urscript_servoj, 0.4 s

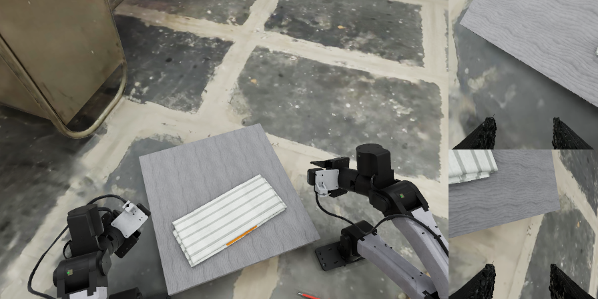R joints 7 32 42 -48 -17 -76, 207 -256 207, 70 37 -60, 69 -16 71, 43. L joints 0 39 47 -58 16 54, 202 282 191, 61 -28 -74, -73 -56 -39, 43. Camera -118 107 939, 53 -15 -83, -27 -96 0
servoj([0.1162, 0.5663, 0.7256, -0.8402, -0.2915, -1.3268]) # right
rq_move(139) # right
servoj([-0.0076, 0.6850, 0.8138, -1.0066, 0.2818, 0.9353]) # left
rq_move(139) # left

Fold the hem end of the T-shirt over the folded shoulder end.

rq_move(138) # right
servoj([-0.0079, 0.6811, 0.8264, -0.9729, 0.3417, 0.9449]) # left
rq_move(137) # left
